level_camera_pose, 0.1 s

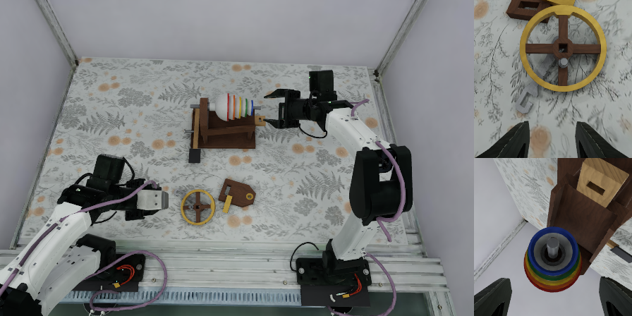R 114 781 610, -73 54 42, 0 62 -79, 61. L -180 863 350, 64 73 24, 5 27 -96, 33. Camera 956, 3 87 49, 100 -3 0
R528695403427554542500562421061 L455716337564573524505527404033

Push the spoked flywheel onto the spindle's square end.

L456716336566572521504525403032
